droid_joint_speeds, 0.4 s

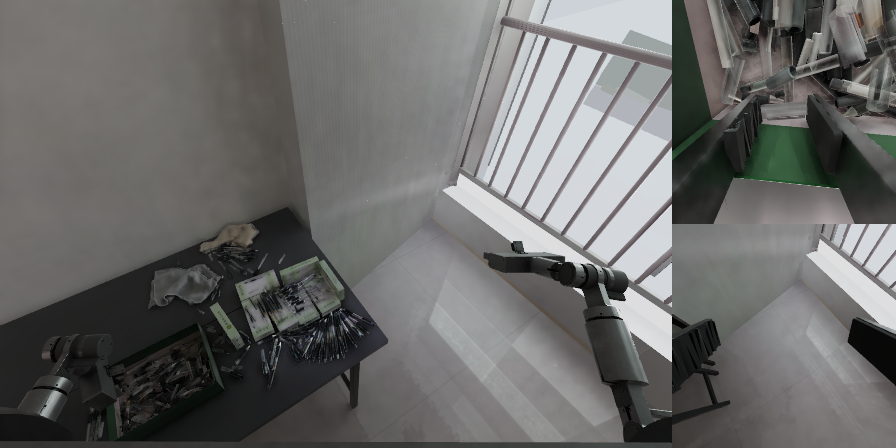R joints 107 -69 -69 -78 14 54 -10, 702 -503 236, 73 2 -68, 1 -100 -2, 96. L joints 89 77 -111 -78 0 81 58, 369 689 50, 3 7 -100, -81 -59 -6, 33. Torso joints 340. Base. Camera 58 -1 1055, 70 3 -72, 1 -100 -3

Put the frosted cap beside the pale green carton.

[0.00, 0.00, 0.00, 0.00, 0.00, 0.00, 0.00, 0.00, 0.01, -0.01, 0.01, -0.19, -0.01, 0.18, -0.01, 0.69, 0.000, 0.000, 0.000, 0.000]
